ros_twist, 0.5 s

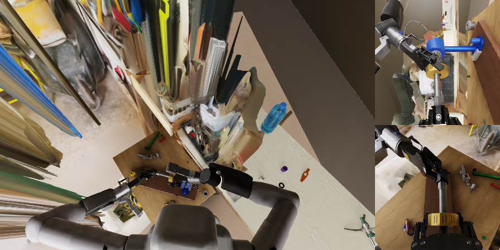R 322 97 97, 15 68 -72, 98 -22 0, 58. L 342 193 98, 59 -81 -1, -1 0 -100, 24. Camera 37 12 1202, 47 2 -88, 5 -100 1

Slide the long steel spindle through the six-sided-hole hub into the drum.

right_twist: {linear: {x: 0.000, y: 0.000, z: 0.000}, angular: {x: 0.00, y: 0.00, z: 0.00}}
right_gripper: {position: 0.017}
left_twist: {linear: {x: -0.005, y: -0.022, z: 0.000}, angular: {x: 0.00, y: 0.00, z: 0.00}}
left_gripper: {position: 0.000}
